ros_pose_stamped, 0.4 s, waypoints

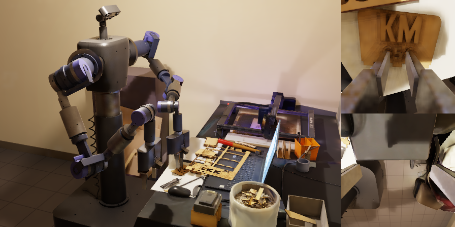R 412 -487 121, -2 -2 -100, -1 -100 2, 90. L 430 -146 25, 7 -7 -99, -29 -96 5, 20. Camera 940 -1676 895, -32 88 -34, 94 34 0
right_pose: {position: {x: 0.4120, y: -0.4874, z: 0.1214}, orientation: {x: 1.000, y: -0.003, z: -0.009, w: 0.008}}
right_gripper: {position: 0.0898}
left_pose: {position: {x: 0.4296, y: -0.1461, z: 0.0255}, orientation: {x: 0.988, y: -0.143, z: 0.042, w: 0.032}}
left_gripper: {position: 0.0199}

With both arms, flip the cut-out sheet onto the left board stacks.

right_pose: {position: {x: 0.4102, y: -0.4860, z: 0.1207}, orientation: {x: 1.000, y: -0.003, z: -0.009, w: 0.008}}
left_pose: {position: {x: 0.4366, y: -0.1427, z: 0.0654}, orientation: {x: 0.988, y: -0.144, z: 0.044, w: 0.032}}
left_gripper: {position: 0.0184}
